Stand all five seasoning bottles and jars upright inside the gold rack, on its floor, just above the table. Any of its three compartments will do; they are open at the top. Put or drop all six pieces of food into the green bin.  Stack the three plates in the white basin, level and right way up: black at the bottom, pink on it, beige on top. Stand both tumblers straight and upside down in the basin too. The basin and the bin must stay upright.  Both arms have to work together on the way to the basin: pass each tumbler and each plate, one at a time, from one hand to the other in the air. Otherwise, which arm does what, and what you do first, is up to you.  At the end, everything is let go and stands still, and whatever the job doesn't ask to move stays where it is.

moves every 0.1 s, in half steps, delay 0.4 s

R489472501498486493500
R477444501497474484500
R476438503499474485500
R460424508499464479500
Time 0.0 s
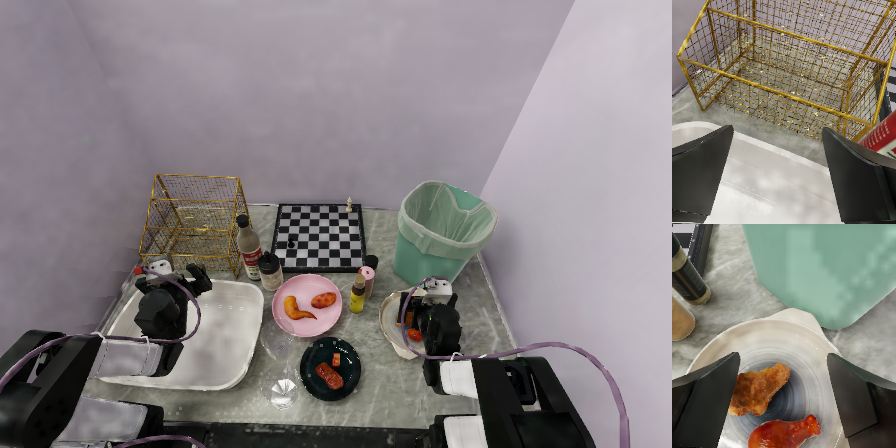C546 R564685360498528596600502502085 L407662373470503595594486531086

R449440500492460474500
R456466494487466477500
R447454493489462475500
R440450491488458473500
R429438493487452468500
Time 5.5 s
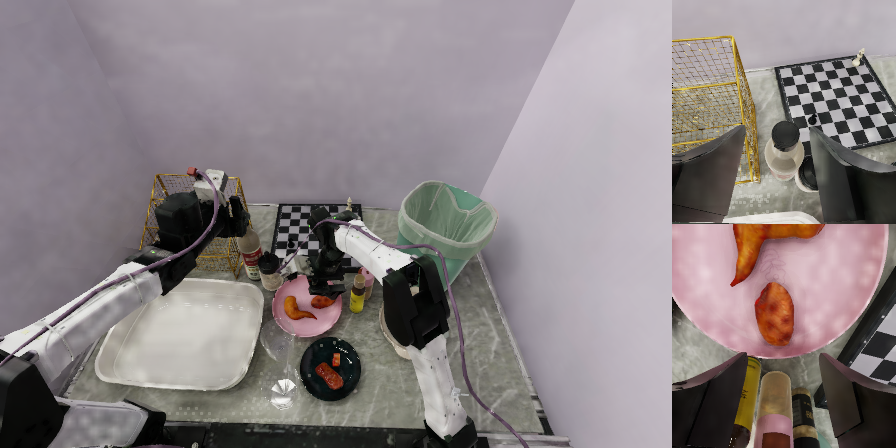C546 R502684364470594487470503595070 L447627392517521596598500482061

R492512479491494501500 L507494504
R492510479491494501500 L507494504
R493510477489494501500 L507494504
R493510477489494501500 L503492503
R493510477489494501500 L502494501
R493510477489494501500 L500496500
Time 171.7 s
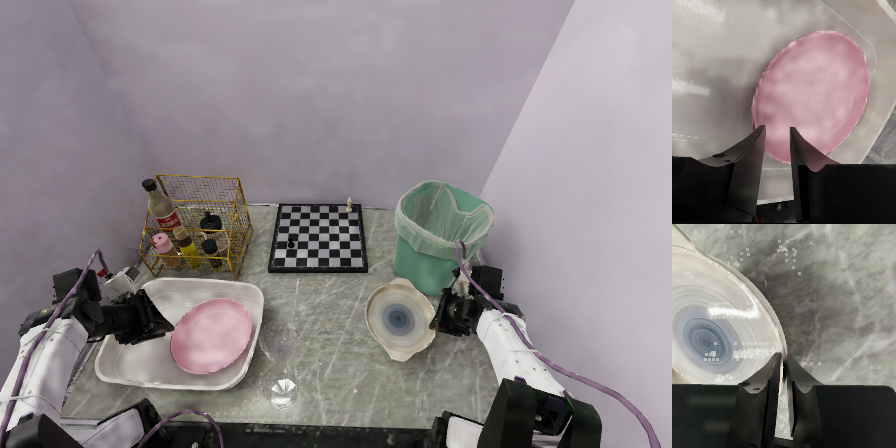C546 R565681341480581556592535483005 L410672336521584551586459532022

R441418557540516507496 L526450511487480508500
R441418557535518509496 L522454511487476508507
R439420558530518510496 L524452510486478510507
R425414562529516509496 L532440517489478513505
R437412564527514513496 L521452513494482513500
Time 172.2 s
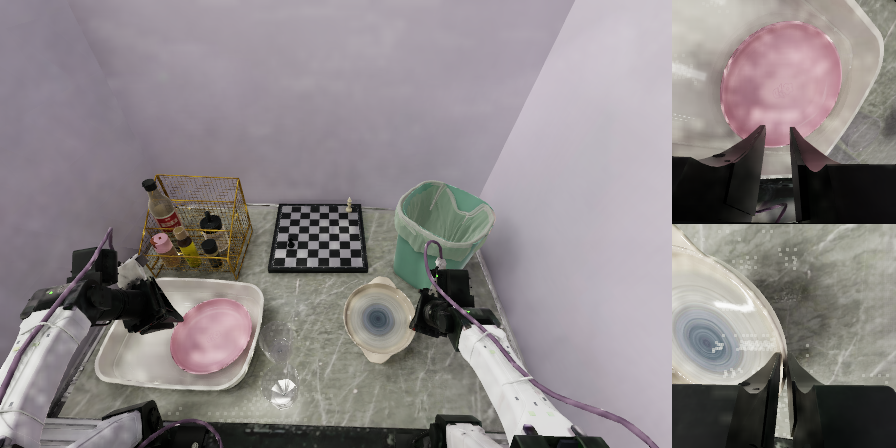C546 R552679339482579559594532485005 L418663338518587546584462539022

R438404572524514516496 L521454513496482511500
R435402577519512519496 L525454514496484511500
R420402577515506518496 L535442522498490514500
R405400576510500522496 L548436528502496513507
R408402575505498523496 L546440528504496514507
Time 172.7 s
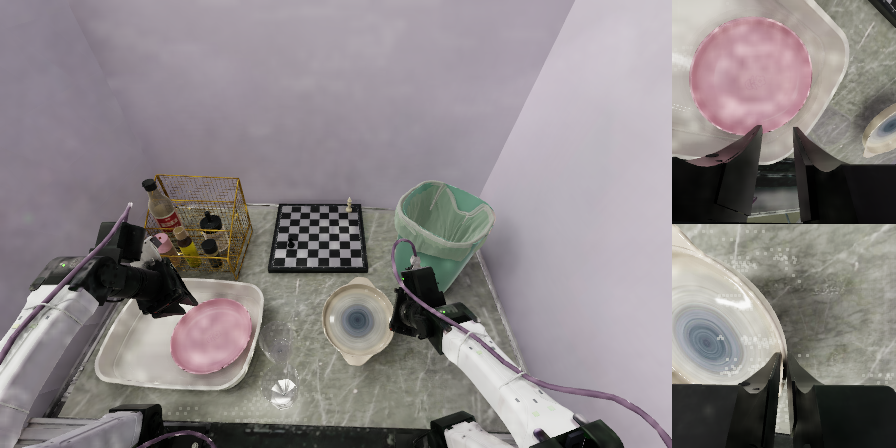C546 R541677339482580557594530487005 L425654341514589543582465545028

R411404574501496523496 L544444525504498512505
R405406570503498524496 L549448529506502513505
R400408562505498525496 L552452534508504513505
R398410555505500523496 L556456535510506514500
R402412550508504521496 L556476535511504512500
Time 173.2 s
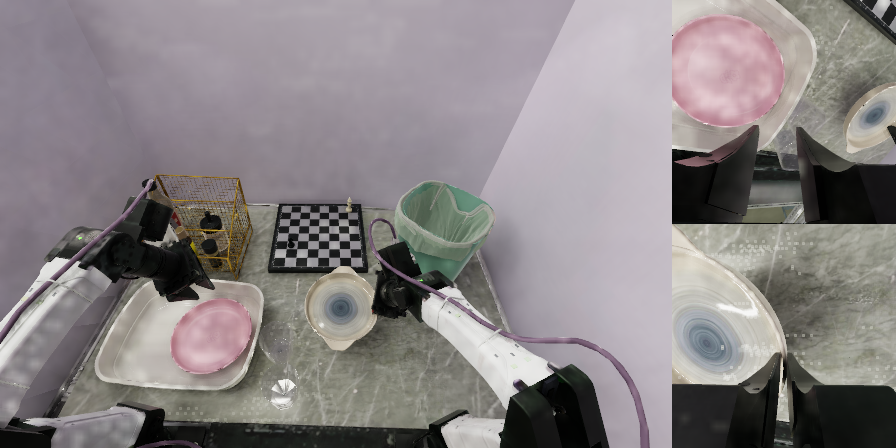C546 R529670346480585549595529489005 L438644346514590542585467542035

R411416547510508520496 L546490532511500512500
R425422543513510519496 L536502531510498509500
R439426539515512518496 L531498535512496508500
R449428540517512518496 L525492538515494507500
R457432543518514516496 L517492533517494506500
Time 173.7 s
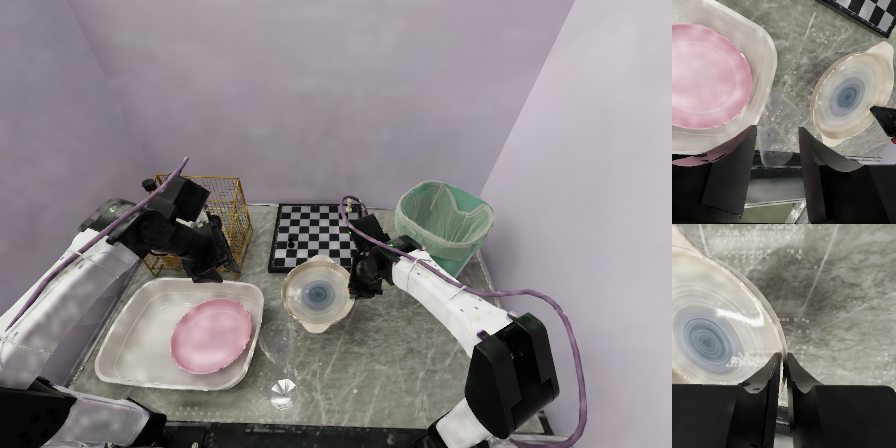C546 R513665352475588541595530492005 L452638351516589542589469533039

R460432544518514516496 L510496528515494505500
R462434544520512517496 L503498524515492505500
R463434543520512517496 L499508521513492506500
R463434541520512517496 L499514516510494508500
R461434542520512517496 L499514516510494508500
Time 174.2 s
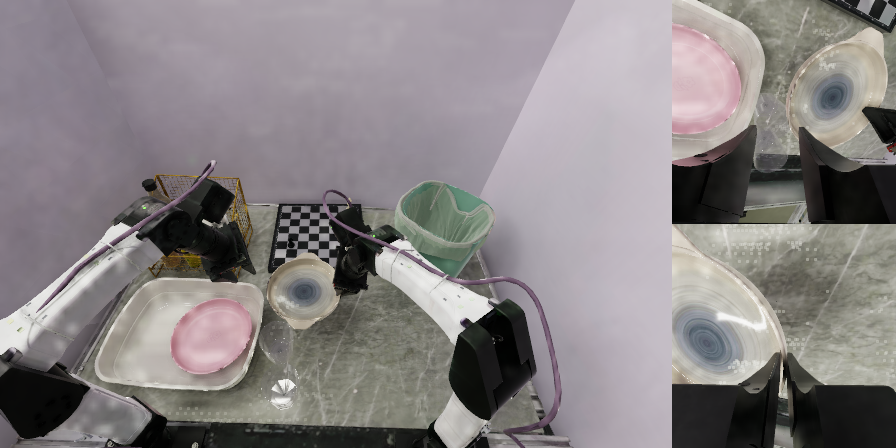C546 R507663352475589538595530491005 L458641354515589543590470531039

R463434543522512518496 L497506516511494506500
R469436543522512518496 L497502516511494506500
R474436542522512518496 L496496513511494506500
R476436542522512518496 L494494513511494506500
R476436542522510518496 L492494510511494506500
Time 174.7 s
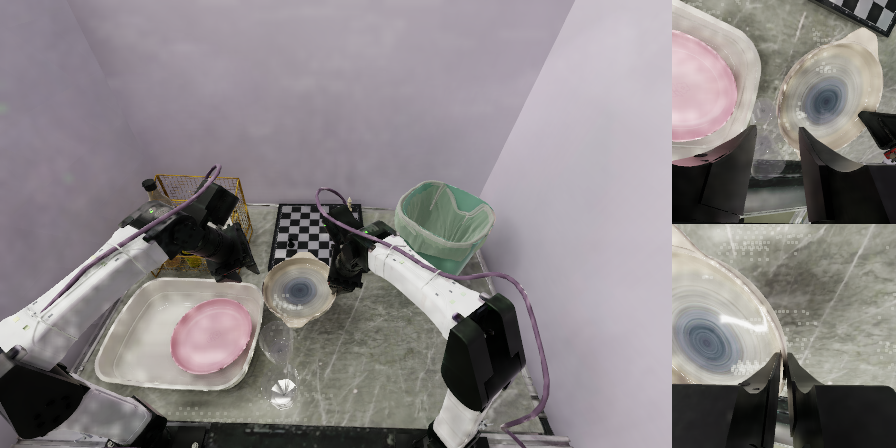C546 R504662352476590537595529491005 L459644355515589543590469531039

R476436542522510518496 L492494510510494508500
R474436542523510518496 L493494508508494507500
R474436542523510518496 L493492508510494508500
R474436542523510518496 L493492508508494507500
R474436542523510520496 L491492510510494508500
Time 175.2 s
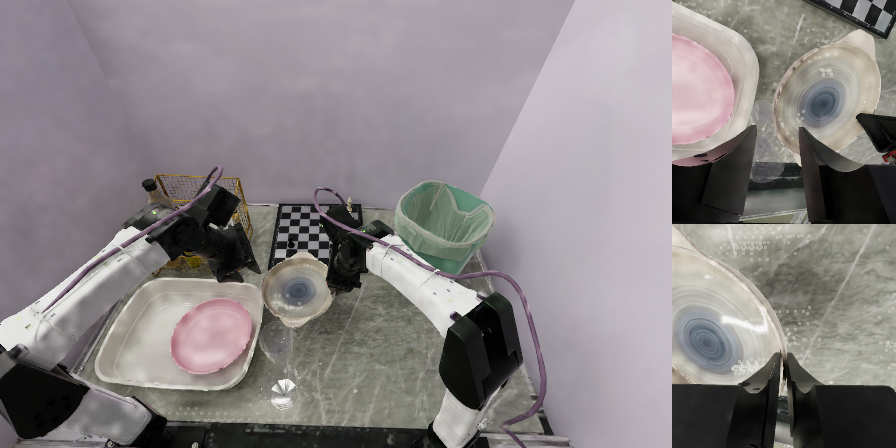C546 R504663352477590537595528490005 L459644356515589544590469531039

R474436542523510520496 L491492510509494505500
R474436542523510520496 L491492510508494507500
R474436542523510520496 L491492510508494507500
R474436542523510520496 L491492508508494507500
R476440541522510518496 L491492510509494505500
R480448536520508515496 L491492510509494505500
R487464525515506511496 L491492510508494507500
R492478516510504508496 L493492508508496507500
R496480511509502505496 L493492508508494507500
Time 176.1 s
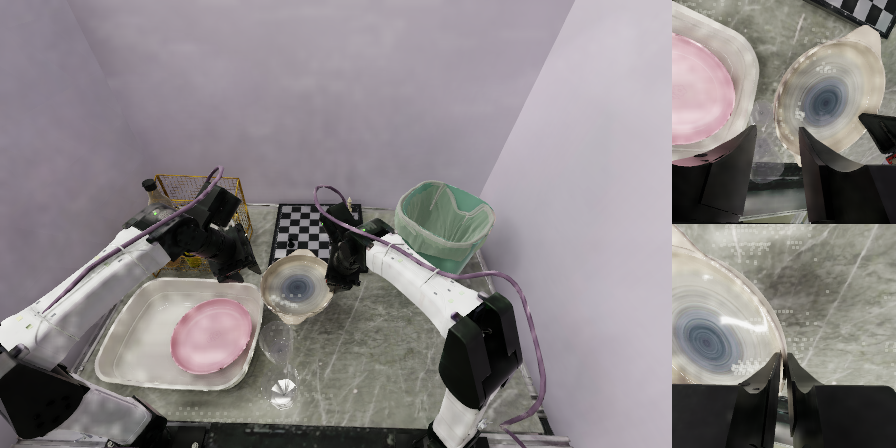C546 R503659354475588540594532489005 L459644355515589544590469531039

R496480511509502505496 L491492510509494505500
R496480511509502505496 L491492510508494507500
R496480511509502505496 L491492510508494507500
R496480511509502505496 L491492508510494508500
R496480511509502505496 L491492510510494508500
R496480511509500505496 L491492510508494507500
R496482511507500504496 L491492510509494505500
R498484508507500504496 L491492510509494505500
R498484506505500504496 L491492508509496505500
R499486504 L493492508509496505500
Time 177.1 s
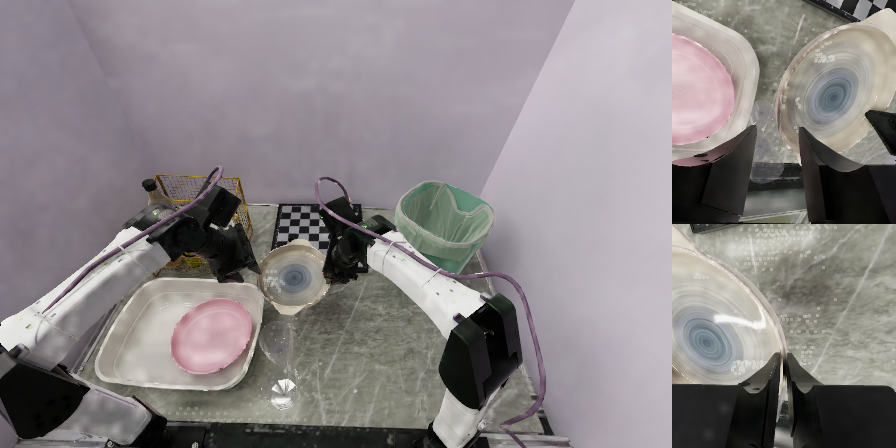C546 R501657357473586544593535488005 L459644356515589544590469532039

R501486503 L493492508509496505500
R501486503 L493492508509496505500
R501486503 L501514511513498513500
R501486503 L510536514515500520500
R501486503 L512546514515500520500
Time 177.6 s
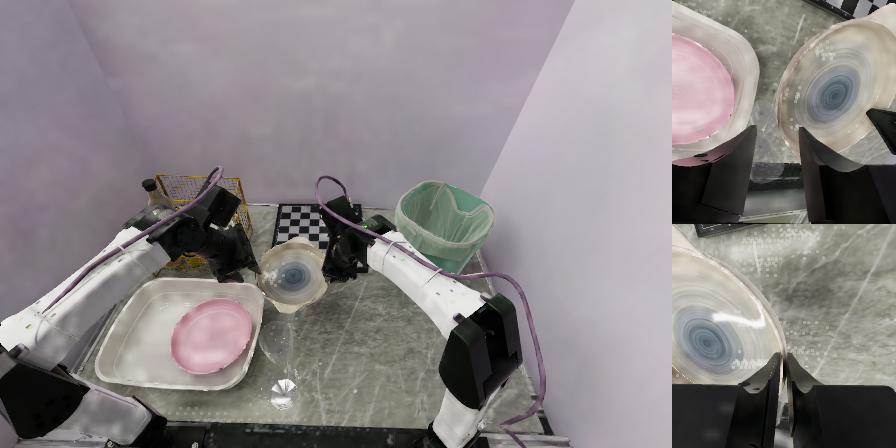C546 R501657357473585544593535489005 L459644356515589544590469532039

R499486502 L510538516514498515500
R499488502 L503524524514494509500
R497492501 L499516523513494506500
R499496502 L498510520511494506500
L499508516509494505500
L498504514507494504460
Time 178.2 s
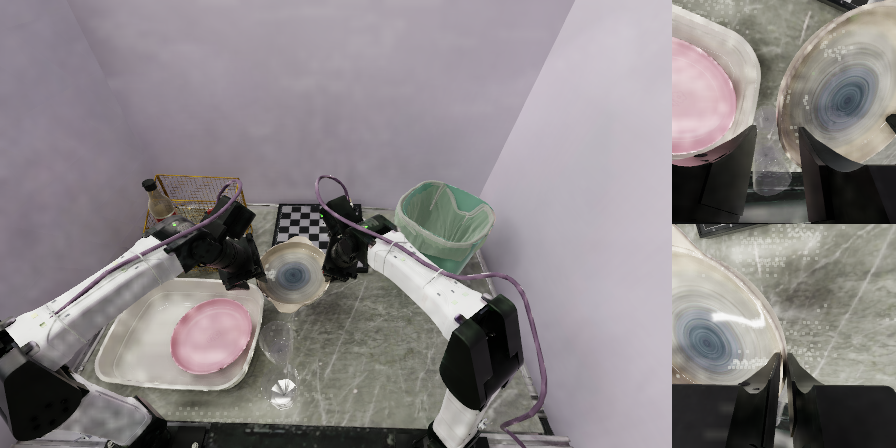C546 R501656357472585545593536489005 L462652355510588546593475528039

L496502511506494506460
L495502509506496506474
L494504506504498508494
L494502506504498508494
L494502506504498508494
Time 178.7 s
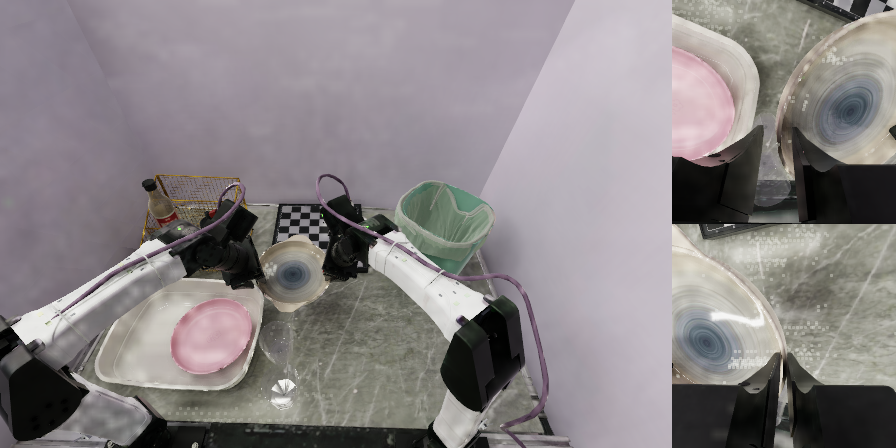C546 R500655357472584546592537489005 L462653357510587548592473529006

R506512496496500494496 L500490513510498503494
R511522491493500489496 L508480520514498496494
R511522491493500489526 L506480519513498498494
R511522491493500489526 L506480519513498498494
R514524490492500491523 L507480517513500498495
R518536483487500487500 L512476521515498494495
R521546480484500484500 L513472523517498493495
R520546479484498484500 L513470523517498493495
